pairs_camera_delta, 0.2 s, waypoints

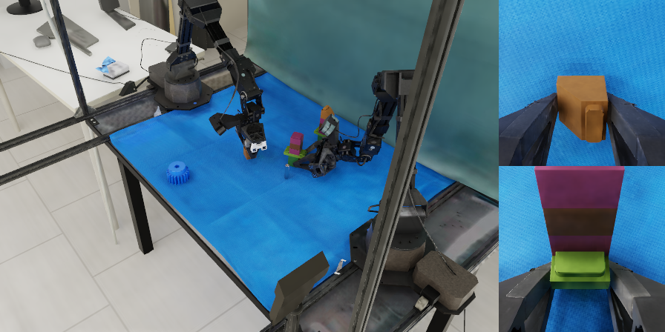R 150 -18 1383, -84 10 54, 39 -58 71, 31. L 2 -42 1397, -2 76 65, -36 -61 71, 31. Camera 891, 0 -77 -64

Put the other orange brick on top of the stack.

R: position x=+0 y=+0 z=+0 grip=-15 | L: position x=+21 y=-34 z=-40 rotation rx=-1.2 ry=+5.3 rz=+3.2 grip=-15
